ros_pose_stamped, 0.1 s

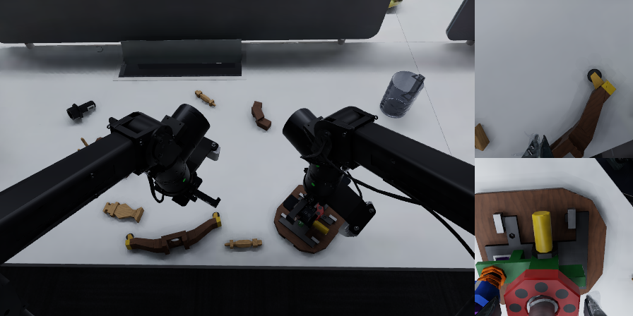R 287 -130 86, -1 1 -100, -69 72 1, 58. L 309 124 104, 16 -2 -99, -53 -85 -7, 0. Camera 4 4 707, 54 2 -84, -1 -100 -3
right_pose: {position: {x: 0.2868, y: -0.1303, z: 0.0856}, orientation: {x: 0.373, y: -0.928, z: -0.005, w: 0.003}}
right_gripper: {position: 0.0577}
left_pose: {position: {x: 0.3086, y: 0.1243, z: 0.1039}, orientation: {x: -0.958, y: 0.276, z: -0.081, w: 0.013}}
left_gripper: {position: 0.0000}

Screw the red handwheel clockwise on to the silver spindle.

right_pose: {position: {x: 0.2870, y: -0.1302, z: 0.0972}, orientation: {x: 0.392, y: -0.920, z: -0.005, w: 0.003}}
right_gripper: {position: 0.0584}
